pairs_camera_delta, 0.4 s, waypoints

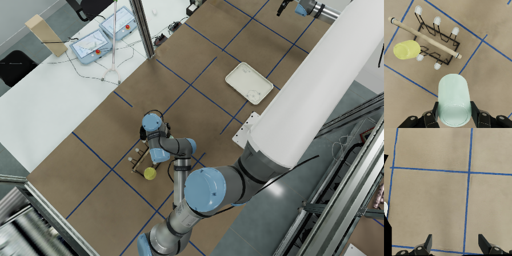R 610 -800 1514, -6 29 96, 58 -77 27, 88. L -127 66 1188, 13 29 95, 11 -95 28, 60. Camera 1463, 0 -29 -96

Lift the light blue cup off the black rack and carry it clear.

L: position x=+4 y=-6 z=-3 rotation rx=+0.0 ry=-0.1 rz=+0.1 grip=-41
